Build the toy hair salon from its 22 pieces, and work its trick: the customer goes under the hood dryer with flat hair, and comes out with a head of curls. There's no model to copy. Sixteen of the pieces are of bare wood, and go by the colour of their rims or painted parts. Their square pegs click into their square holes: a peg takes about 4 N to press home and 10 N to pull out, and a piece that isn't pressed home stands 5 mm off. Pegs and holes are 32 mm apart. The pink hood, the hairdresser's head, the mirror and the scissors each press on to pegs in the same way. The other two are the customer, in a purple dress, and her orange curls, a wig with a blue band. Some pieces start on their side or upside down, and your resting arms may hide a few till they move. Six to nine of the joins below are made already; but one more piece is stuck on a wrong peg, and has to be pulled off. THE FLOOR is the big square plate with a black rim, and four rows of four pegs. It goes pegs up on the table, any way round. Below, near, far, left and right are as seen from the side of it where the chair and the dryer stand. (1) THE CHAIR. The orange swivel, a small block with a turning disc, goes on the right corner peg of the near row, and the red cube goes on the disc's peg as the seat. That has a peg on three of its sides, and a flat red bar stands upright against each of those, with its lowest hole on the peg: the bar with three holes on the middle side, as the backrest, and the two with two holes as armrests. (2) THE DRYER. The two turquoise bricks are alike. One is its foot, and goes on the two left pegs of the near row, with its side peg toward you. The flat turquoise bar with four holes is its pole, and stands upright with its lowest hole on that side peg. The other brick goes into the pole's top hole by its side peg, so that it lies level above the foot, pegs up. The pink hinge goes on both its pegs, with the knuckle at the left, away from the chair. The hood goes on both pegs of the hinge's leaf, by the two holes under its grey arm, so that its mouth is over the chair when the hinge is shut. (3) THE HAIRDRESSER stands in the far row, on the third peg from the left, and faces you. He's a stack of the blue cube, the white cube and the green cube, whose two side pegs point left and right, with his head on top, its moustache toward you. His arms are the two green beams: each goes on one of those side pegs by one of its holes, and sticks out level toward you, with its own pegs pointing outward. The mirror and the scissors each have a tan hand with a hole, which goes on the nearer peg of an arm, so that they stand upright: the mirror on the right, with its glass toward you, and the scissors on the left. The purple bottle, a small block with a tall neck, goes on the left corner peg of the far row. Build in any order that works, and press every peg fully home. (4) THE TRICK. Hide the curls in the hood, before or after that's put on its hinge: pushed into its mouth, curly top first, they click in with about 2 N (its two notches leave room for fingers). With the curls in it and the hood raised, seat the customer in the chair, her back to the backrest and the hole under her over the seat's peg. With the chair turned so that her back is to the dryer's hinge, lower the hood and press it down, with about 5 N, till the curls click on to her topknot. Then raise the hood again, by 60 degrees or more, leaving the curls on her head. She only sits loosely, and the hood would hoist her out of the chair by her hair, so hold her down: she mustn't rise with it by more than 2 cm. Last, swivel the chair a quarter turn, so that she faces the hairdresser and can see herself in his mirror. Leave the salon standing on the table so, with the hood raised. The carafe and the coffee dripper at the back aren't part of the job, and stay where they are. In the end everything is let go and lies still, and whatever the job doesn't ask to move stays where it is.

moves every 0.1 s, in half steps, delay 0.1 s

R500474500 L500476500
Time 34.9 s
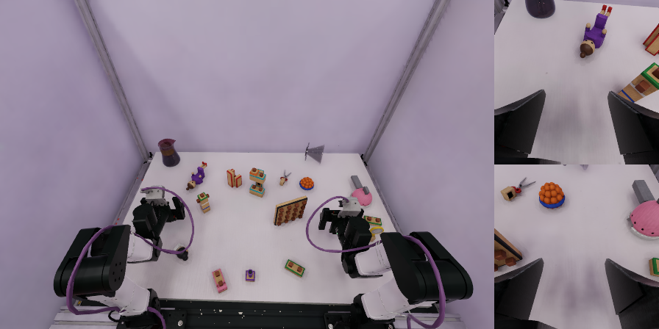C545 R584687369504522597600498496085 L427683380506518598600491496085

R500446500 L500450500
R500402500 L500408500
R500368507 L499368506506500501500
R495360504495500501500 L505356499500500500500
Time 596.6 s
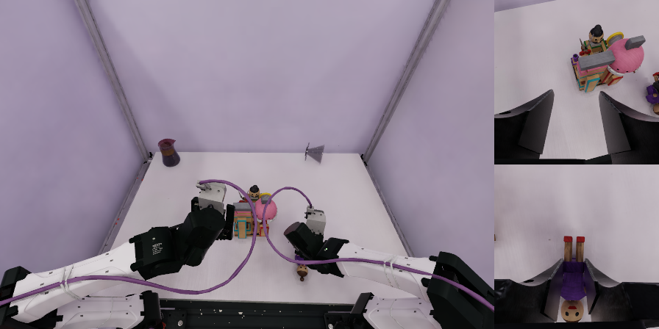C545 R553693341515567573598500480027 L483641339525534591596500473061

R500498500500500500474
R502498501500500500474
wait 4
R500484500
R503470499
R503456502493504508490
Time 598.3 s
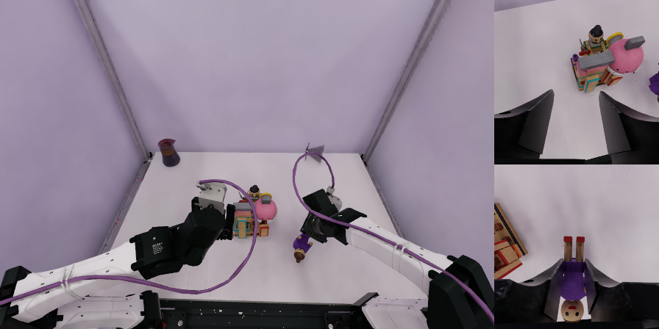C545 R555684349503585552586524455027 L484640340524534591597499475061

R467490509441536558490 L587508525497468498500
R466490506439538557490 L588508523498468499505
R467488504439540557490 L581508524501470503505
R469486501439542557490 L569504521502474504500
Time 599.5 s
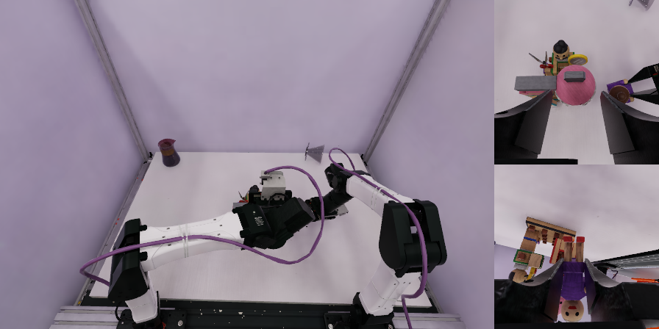C545 R551682359456590505526518405027 L517644351502536593600499498065

R476480498467526534490 L495512516504496505500
R478482499469524530490 L497514505503498506500
R480486495470520529490 L496514502502498508500
R482488494475514523490 L495516501502498508500
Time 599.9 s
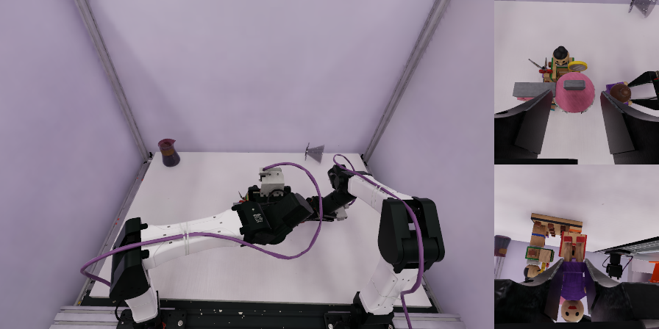C545 R549681360446584502513511402027 L517644354502535594600497499065

R485488494480510519490 L495516501502498508500
R486488492482506515490 L495516501502498508500
R487490490483506513490 L495516501502498508500
R489492491484506512490 L493518500501498510500
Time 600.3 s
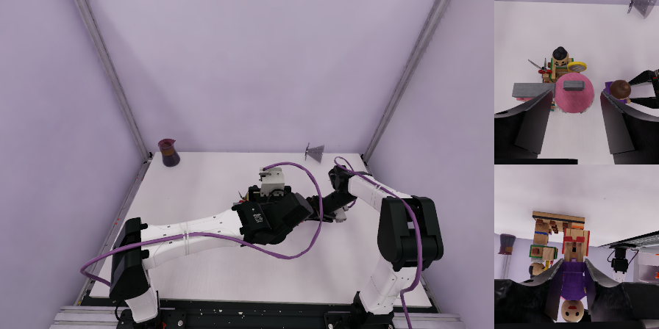C545 R549680360443582502510509401027 L517644354502534594600496499065

R490492490484504512490 L493518500501498510500
R490492490484504512490 L493518500501498510500
R490492490484504512490 L493518500501498510500
R490492490485504510490 L493518500501498510500
R490492490485504510490 L493518500501498510500
R490492490485504510490 L493516500502496508500
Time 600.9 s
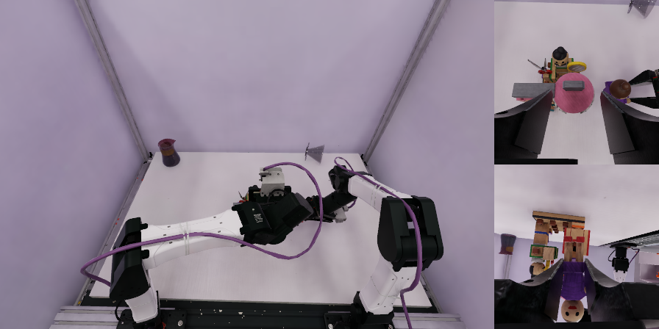C545 R549680360443582502509509401027 L517644354502534594600497499065

R490492490485504510490 L493512500501498505500
R490492490485504510490 L496504500
R491494492485504510490 L496498500
R493496496489502507490 L497494501
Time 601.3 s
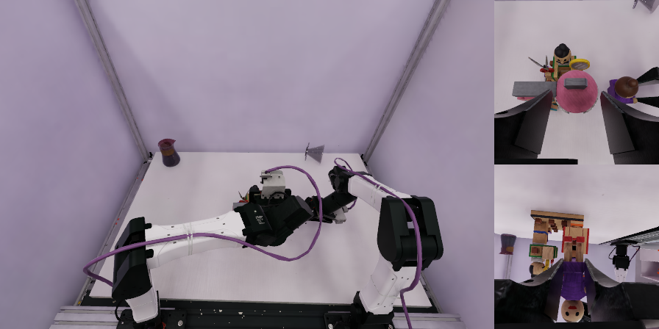C545 R548680359441581500508505400027 L516647354500535594600500500065

R497494498495502504490 L497494501
R498494499 L497494501
R499494502 L497494501
R500494500 L498494499
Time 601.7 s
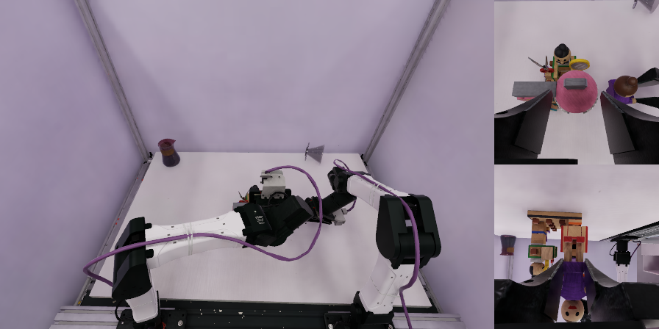C545 R547680359440580497507502400027 L516647354500535594600500499065

R500494500 L497494501
R500494500 L497494501
R500494500 L497494501
R500494500 L497494501
R500494500 L497494501
R500494500 L497494501
R500496500 L502496504503500499493
R499496502 L507498508503502499493
R499496502 L505502515503502499494
R499496502 L505506519
